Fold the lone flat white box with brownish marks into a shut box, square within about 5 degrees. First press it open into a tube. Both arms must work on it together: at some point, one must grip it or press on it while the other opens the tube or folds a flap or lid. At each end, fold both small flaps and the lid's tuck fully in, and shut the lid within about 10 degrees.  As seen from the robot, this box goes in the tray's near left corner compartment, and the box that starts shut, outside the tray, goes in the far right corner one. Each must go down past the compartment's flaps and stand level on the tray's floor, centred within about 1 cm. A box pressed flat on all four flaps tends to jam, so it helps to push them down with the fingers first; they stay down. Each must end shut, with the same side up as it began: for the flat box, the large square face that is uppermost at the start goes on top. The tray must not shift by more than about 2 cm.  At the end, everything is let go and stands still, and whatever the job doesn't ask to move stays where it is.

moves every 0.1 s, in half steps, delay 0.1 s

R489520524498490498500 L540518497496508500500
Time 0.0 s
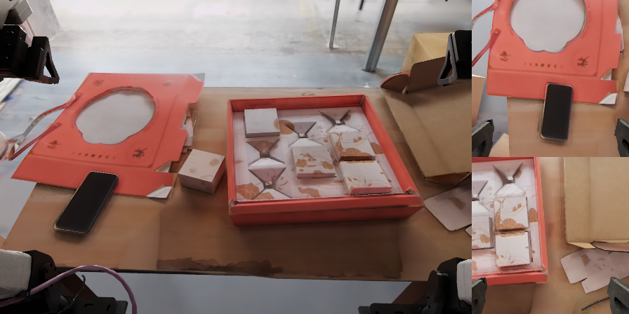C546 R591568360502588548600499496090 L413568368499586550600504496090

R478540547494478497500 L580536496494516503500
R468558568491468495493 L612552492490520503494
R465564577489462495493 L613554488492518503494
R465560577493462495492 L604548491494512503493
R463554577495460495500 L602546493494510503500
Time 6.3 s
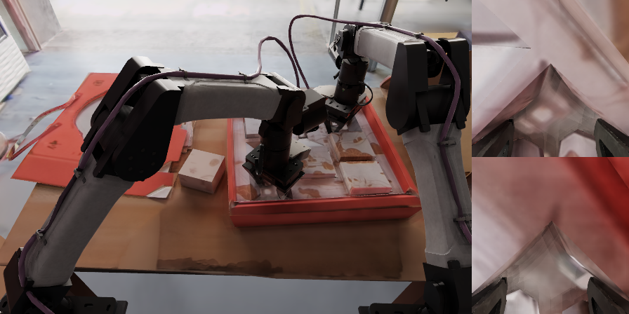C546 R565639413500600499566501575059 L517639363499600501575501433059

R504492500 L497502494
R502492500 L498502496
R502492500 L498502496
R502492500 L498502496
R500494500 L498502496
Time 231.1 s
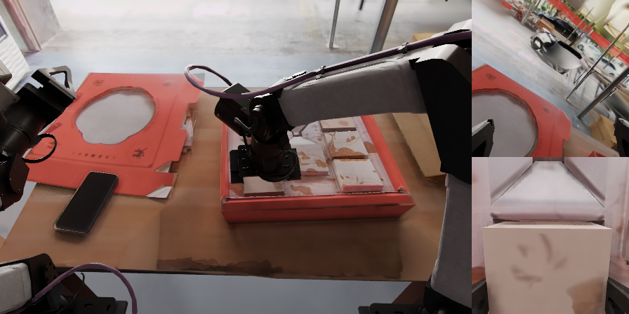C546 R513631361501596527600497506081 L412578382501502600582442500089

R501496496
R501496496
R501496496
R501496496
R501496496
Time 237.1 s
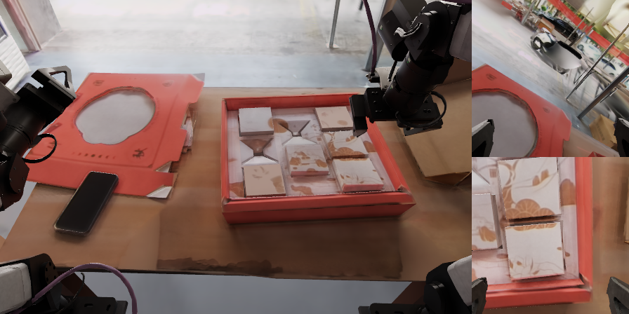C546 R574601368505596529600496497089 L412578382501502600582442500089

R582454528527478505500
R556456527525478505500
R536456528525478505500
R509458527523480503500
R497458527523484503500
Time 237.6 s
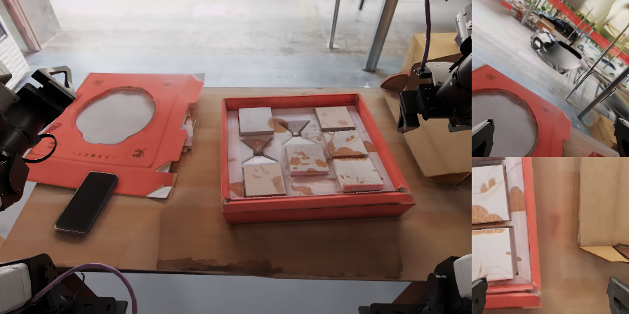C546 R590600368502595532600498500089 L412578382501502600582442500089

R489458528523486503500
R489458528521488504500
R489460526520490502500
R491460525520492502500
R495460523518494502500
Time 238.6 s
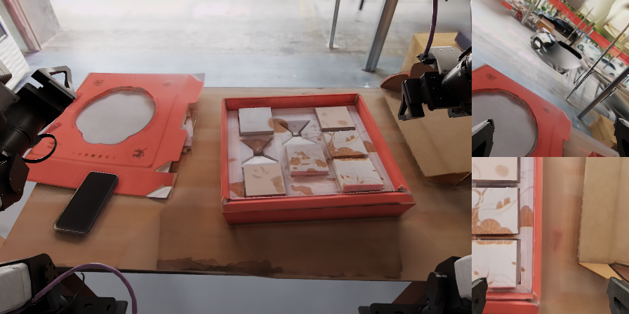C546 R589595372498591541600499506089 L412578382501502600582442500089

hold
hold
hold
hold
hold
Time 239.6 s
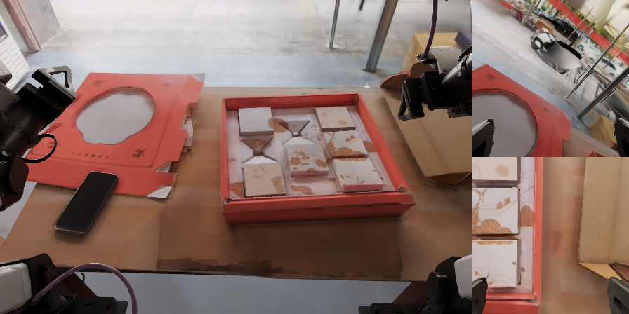C546 R589595372498591541600499506089 L412578382501502600582442500089

hold
hold
hold
hold
hold
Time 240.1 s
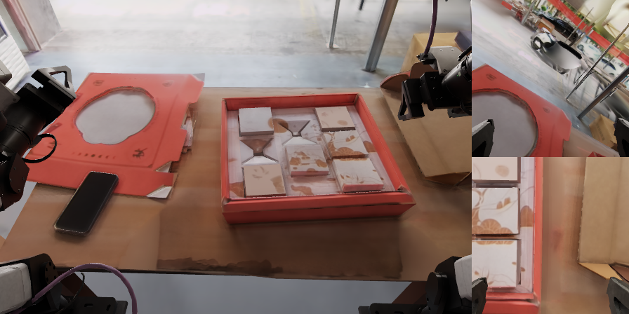C546 R589595372498591541600499506089 L412578382501502600582442500089

done
